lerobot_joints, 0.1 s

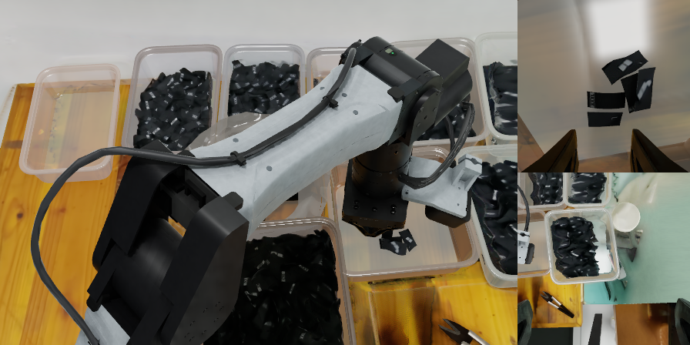R joints -12 77 98 -84 -7 -12, 276 -303 299, 46 3 -89, 3 -100 -1, 98. L joints -43 141 127 -74 0 55, 352 -64 33, 1 -1 -100, -99 14 -1, 38. Camera -3 -1 703, 52 10 -85, 6 -100 -8
{"right_j1.pos": -12.1, "right_j2.pos": 77.3, "right_j3.pos": 98.1, "right_j4.pos": -84.2, "right_j5.pos": -7.2, "right_j6.pos": -12.2, "right_grip.pos": 100, "left_j1.pos": -43.0, "left_j2.pos": 141.3, "left_j3.pos": 126.7, "left_j4.pos": -74.4, "left_j5.pos": 0.1, "left_j6.pos": 55.2, "left_grip.pos": 39}

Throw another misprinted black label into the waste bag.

{"right_j1.pos": -12.1, "right_j2.pos": 77.3, "right_j3.pos": 98.1, "right_j4.pos": -84.2, "right_j5.pos": -7.2, "right_j6.pos": -12.2, "right_grip.pos": 100, "left_j1.pos": -43.1, "left_j2.pos": 143.5, "left_j3.pos": 128.1, "left_j4.pos": -74.9, "left_j5.pos": -0.1, "left_j6.pos": 55.6, "left_grip.pos": 38}
